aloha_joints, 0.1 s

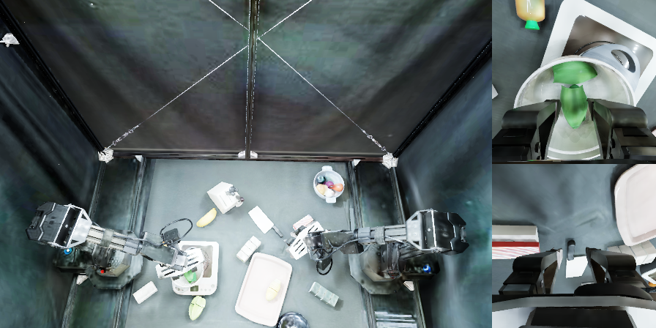R joints -8 -8 54 -26 20 -117, 79 -156 56, 21 39 -89, -69 71 15, 30. L joints -8 -7 45 2 48 -123, -43 200 63, 2 -7 -100, 39 -92 8, 32. Camera -228 13 1254, 45 -1 -89, 2 -100 1
[-0.145, -0.115, 0.790, 0.035, 0.834, -2.154, 0.49, -0.145, -0.144, 0.944, -0.448, 0.355, -2.047, 0.46]

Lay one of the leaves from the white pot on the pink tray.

[-0.140, -0.210, 0.681, 0.029, 1.026, -2.145, 0.44, -0.145, -0.144, 0.944, -0.448, 0.355, -2.047, 0.45]
